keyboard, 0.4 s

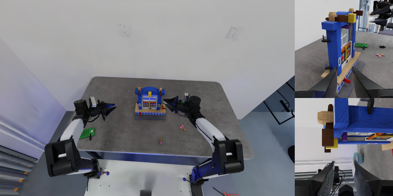R 122 624 485, -85 15 50, 15 99 -5, 25. L -209 647 461, 89 14 44, 45 -1 -89, 21. Camera 890, 1 77 64, 100 -1 0

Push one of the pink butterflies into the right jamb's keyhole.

R> a3 f20 s39 k2 q3 l8 x1
